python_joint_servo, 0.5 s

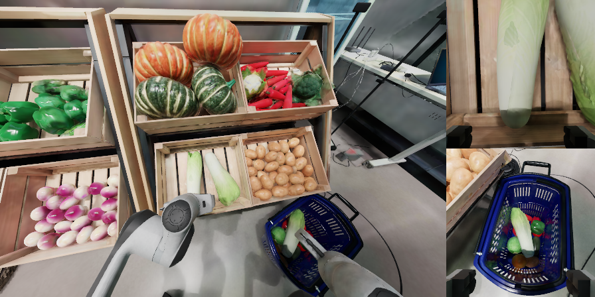R joints -7 -22 15 -108 -7 107 80, 494 -188 606, 36 -17 -92, -44 -90 -1, 78. L joints 17 -28 -11 -123 7 116 16, 470 311 548, 33 23 -92, 56 -83 -1, 78. Camera 357 120 1160, 58 25 -78, 43 -90 2
right.servo_j([-0.130, -0.379, 0.264, -1.891, -0.125, 1.874, 1.395])
right.gripper.move(0.078)
left.servo_j([0.294, -0.488, -0.185, -2.149, 0.120, 2.030, 0.272])
left.gripper.move(0.078)

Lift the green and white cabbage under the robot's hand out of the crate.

right.servo_j([-0.138, -0.364, 0.275, -1.881, -0.143, 1.876, 1.413])
left.servo_j([0.298, -0.478, -0.188, -2.156, 0.136, 2.048, 0.255])
